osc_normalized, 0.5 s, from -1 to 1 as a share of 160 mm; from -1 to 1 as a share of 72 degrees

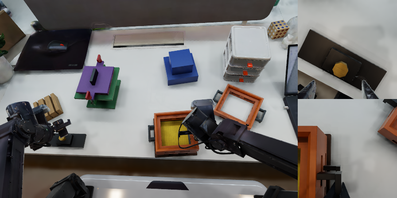R 236 -112 79, 49 3 -87, 9 -100 2, 6. L 190 422 91, 28 16 -95, 50 -86 1, 47. Camera -11 -9 742, 48 12 -87, 6 -99 -11

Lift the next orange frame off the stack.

[0.525, 0.358, 0.161, -0.003, 0.000, 0.068, 1.00, 0.000, 0.000, 0.000, 0.000, 0.000, 0.000, -0.10]
